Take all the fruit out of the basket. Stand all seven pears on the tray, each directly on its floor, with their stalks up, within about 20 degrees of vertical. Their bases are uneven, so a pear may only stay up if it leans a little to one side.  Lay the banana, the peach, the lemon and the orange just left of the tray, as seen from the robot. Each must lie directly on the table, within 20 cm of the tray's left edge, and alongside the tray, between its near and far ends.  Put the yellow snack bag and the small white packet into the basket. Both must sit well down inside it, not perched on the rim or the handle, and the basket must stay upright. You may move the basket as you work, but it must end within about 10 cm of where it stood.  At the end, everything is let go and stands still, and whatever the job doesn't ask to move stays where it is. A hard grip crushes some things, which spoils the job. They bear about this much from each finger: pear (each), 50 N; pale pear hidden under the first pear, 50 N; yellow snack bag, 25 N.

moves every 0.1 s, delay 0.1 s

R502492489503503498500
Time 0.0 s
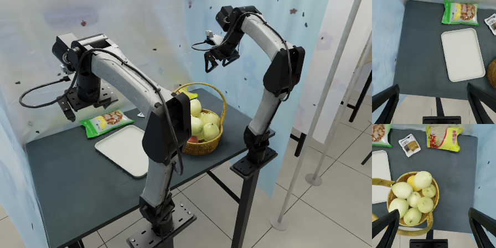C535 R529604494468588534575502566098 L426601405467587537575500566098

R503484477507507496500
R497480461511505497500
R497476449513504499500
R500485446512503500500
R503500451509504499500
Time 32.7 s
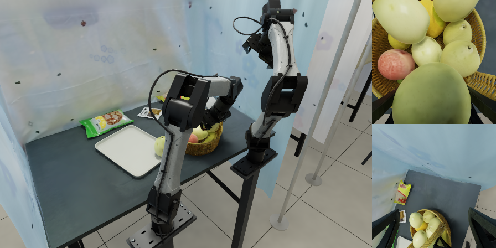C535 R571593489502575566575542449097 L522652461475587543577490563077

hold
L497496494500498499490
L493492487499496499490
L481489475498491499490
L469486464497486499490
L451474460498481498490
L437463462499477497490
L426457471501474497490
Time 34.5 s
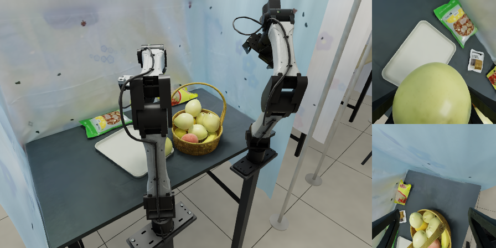C535 R571593489502575566575542449097 L452622450458587524506476597077

L434506511507479492490
L437525514506480492490
L441532520507481493490
L447541524508483494490
L451545527509484496490
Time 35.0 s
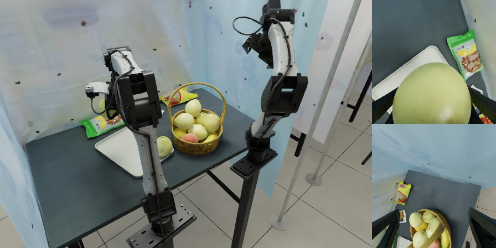C535 R571593489502575566575542449097 L423631451458590512475476594077

L461550526509486497490
L470553525507488498490
L482548521506491498490
L491547516504493498490
L497538512503495498490
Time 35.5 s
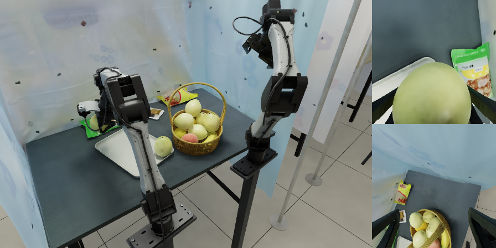C535 R571593489502575566575542449097 L410653458459591506460476588077

L499530510503496499490
L500523507502497499490
L502520503
L502514501
L502509500
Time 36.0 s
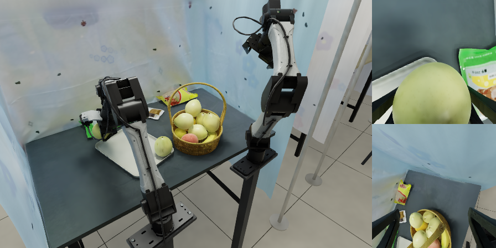C535 R571593489502575566575542449097 L409663459459591505457476587077

L501505502
L501504502
L502504501
L502504500
L502504499
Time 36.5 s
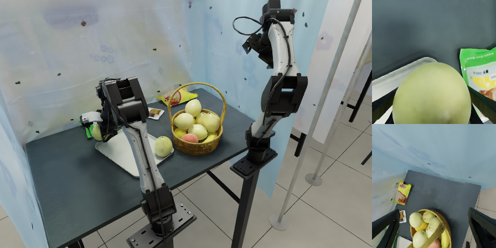C535 R571593489502575566575542449097 L409664460459591506456475587077

L501503499
L501502500
hold
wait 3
L502506501498500498490
L503511502497500497490
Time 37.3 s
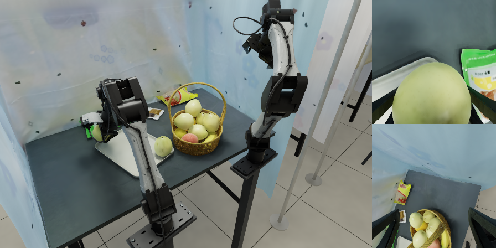C535 R571593489502575566575542449097 L409665459459591505455475586077

L502516503498500497490
L501515505
L500509505
L500508505501501500490
L501509503
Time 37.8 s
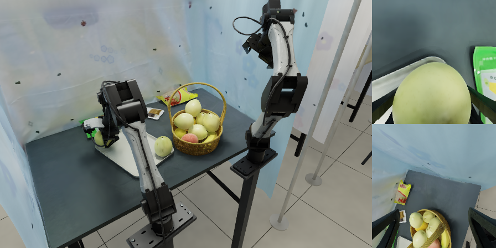C535 R571593489502575566575542449097 L409672460462592502455479587077

L502511501
L503510500
L502507500
L502505500
L502504500
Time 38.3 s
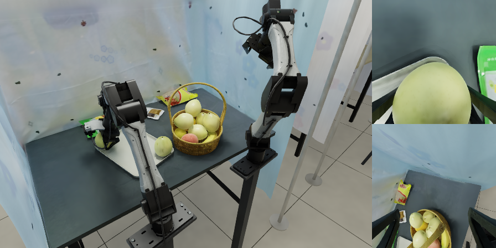C535 R571593489502575566575542449097 L409675460462592502455479587077

L502504500
L502504500
L502504500
L502505500
L502504500
L502504500
L502501500500501499522
L502497500500501499522
L503497500499501499515
L503498498
L503497498
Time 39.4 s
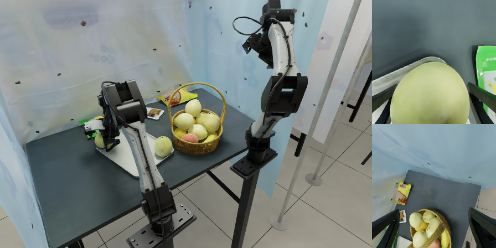C535 R571593489502575566575542449097 L409675460461592503455478586098

L503497499
L503497499
L503497499
L502497500
L502497500
L503498499
L503500498
L503500498
L503500499
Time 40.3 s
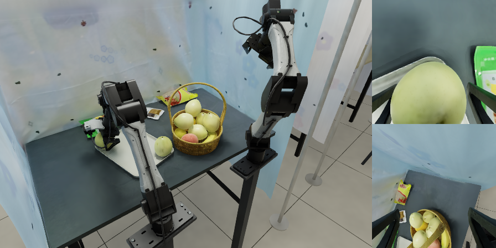C535 R571593489502575566575542449097 L409674460462592503455479586098

hold
hold
hold
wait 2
R488508508499494499494 L503493496499500499500
R475517516497488499494 L506487493498499499500
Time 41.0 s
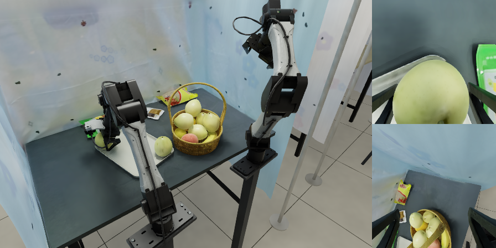C535 R571593489502575566575542449096 L410674460462593502455480587098

R457532523493480499500 L511475489497499498500
R448540529491477498500 L513463488497499499500
R443545531491476497500 L514442488500501499500
R441547531491477497500 L514427487503503499500
R440546528493477497500 L510419475504506499500
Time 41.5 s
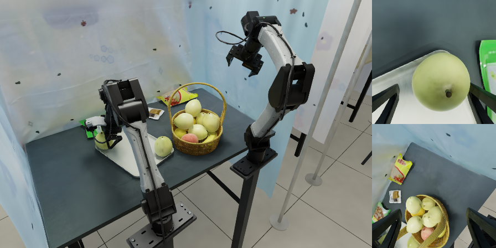C535 R552609495485585550588534468092 L414667457465594498456485588098

R438543525495477498500 L507421464504510499500
R437544520495477498500 L505431449502513498500
R435548517495476497500 L503442437500514498500
R440546509495478497500 L505454428498515497500
R446543504496480497500 L508459429498516498500
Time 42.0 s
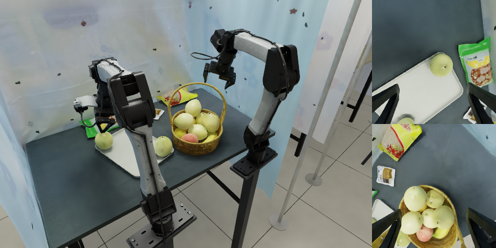C535 R529629502479592532596525491092 L416637443466593510467478592098

R457534498497484498500 L512461431499518499500
R465527494498486499500 L513462432500519499500
R474521492499489499500 L513465434501517501500
R478517490499491499500 L512468437502516502500
R483515489499492499500 L513476448501513503500
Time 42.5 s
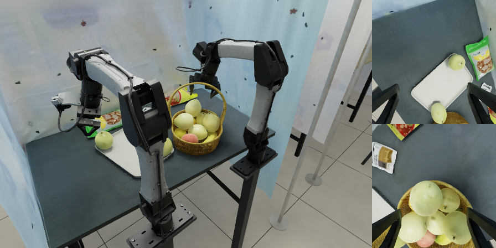C535 R515640501477594523597522507092 L418619415467593517482476595098

R487514489498493499500 L512482458501512503500
R492512492498495499500 L509488470501509502500
R494509495499496499500 L505492476501506502500
R495508496499497499500 L503496486501504502500
R495508496499497499500 L502499494501503501500
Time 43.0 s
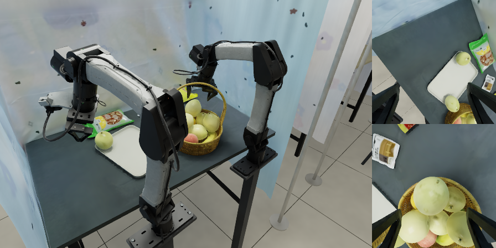C535 R512642499476595522597522511092 L421611399465591521491474596098

R496508496499497499500 L501501498
R496508496499497499500
R497507496499497499500
R498504498
R499501499
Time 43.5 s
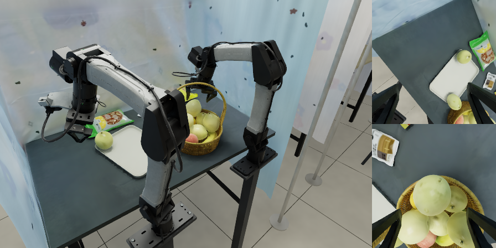C535 R511644498477595521597521513092 L422611398466591521493475597098

L499498501
L498497501502500502500
L498497502
L497498502
L497499502
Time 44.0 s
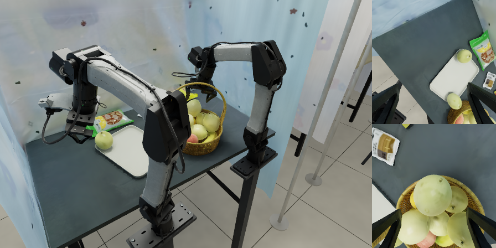C535 R511644498476595521597521514092 L422611398466591522493474596098

L497499502
L498500501
hold
hold
hold
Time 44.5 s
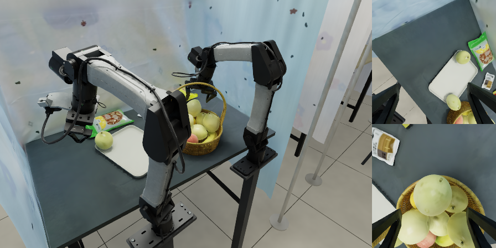C535 R511644498476595521597521514092 L421611398465591523494473596098

hold
R496504502501501501500
R492508504502501502500
R489517506503501502500
R488522508502501502500
R490525509
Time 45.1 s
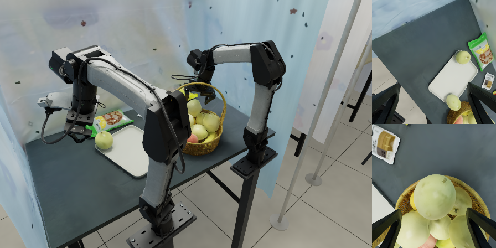C535 R509648497475595521596522516092 L421611398465591523493473596098

R491525510501503501500
R492520510501503501500
R493517509501503501500
R494512508502503501500
R496510506501503501500
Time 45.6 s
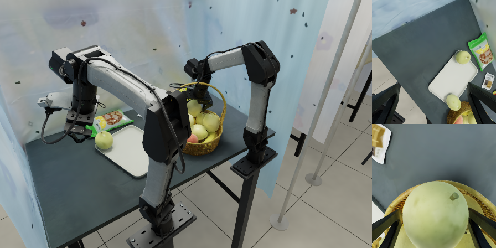C535 R507658499476595520597521516092 L421611398465591523493473596098

R497508505
R498508504
R500507503
R501505502
R502505501499503499500
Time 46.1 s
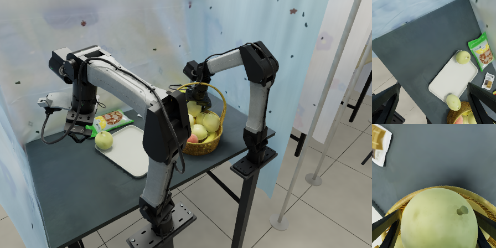C535 R506660500475594521596522516092 L421611398465591523493473596098

R502504500498503499500
R502504500498503499500
R502504500498503499500
R502503500
R503503499
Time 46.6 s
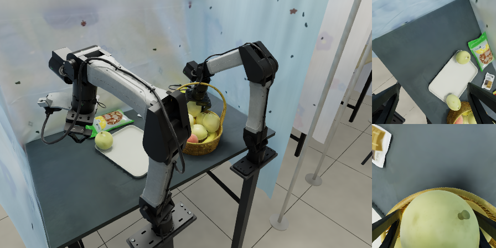C535 R505660500475594522596522515092 L421611398465591523493473596098

R503502498
R503502498
R502502498
R502501498
R501501498
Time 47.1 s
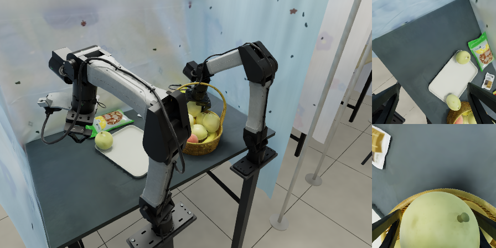C535 R505660501475594522597522514092 L421611398465591523493473596098

R501501498
R501501498
R501500499499500500493
R500499501500500500493
R498494502501500501486
R496488503502499502486
R497484503502499502486
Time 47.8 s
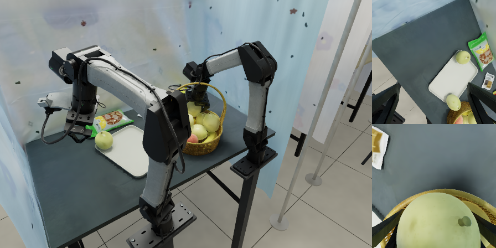C535 R506661501476595522597522513078 L421611398465591523493473596098

R496480503502499502487
R496475503502499502493
R496471504503499503493
R495468506504499503493
R494466508506499504490
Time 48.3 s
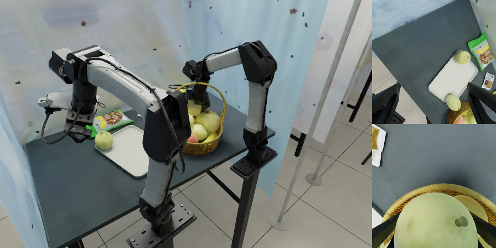C535 R507659499478596518597520512076 L421611398465591523493473596098

R493469509507498505490
R492473511508498505490
R491474511508498506490
R490474513509498506490
R490474514509498506490
